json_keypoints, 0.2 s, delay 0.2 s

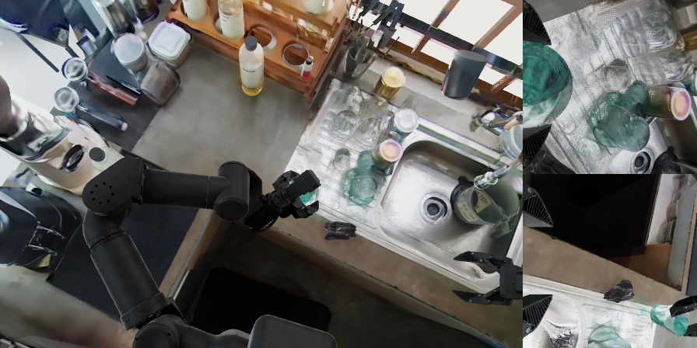R 369 -367 191, -17 68 -71, 97 23 -1, 74. L 443 52 118, 50 -35 -79, -57 -82 0, 85. Camera 217 104 1253, 19 7 -98, 37 -93 0
{"right": {"points": [389.0, -448.8, 276.6, 323.0, -377.7, 191.6, 414.9, -356.2, 190.6]}, "left": {"points": [383.1, 93.4, 213.5, 413.4, 8.6, 118.4, 473.2, 94.9, 118.5]}}

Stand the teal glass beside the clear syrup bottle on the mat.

{"right": {"points": [389.0, -448.8, 276.5, 322.4, -377.9, 191.5, 415.5, -356.1, 190.6]}, "left": {"points": [380.1, 99.0, 215.5, 422.4, 30.8, 120.7, 459.0, 83.6, 120.8]}}
